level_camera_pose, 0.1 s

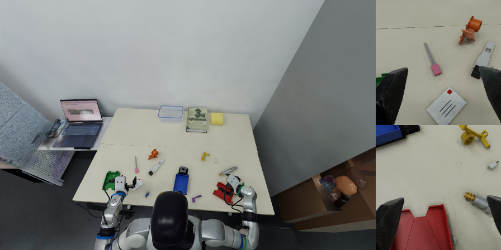R 190 935 305, -61 57 55, 63 -6 77, 81. L -355 873 311, 2 41 91, 100 7 -5, 71. Camera 1021, -2 79 62, 100 2 0
R547734326439557555563494577081 L411718328502541591600507495071

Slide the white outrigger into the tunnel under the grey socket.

L420716330488537592599503512051
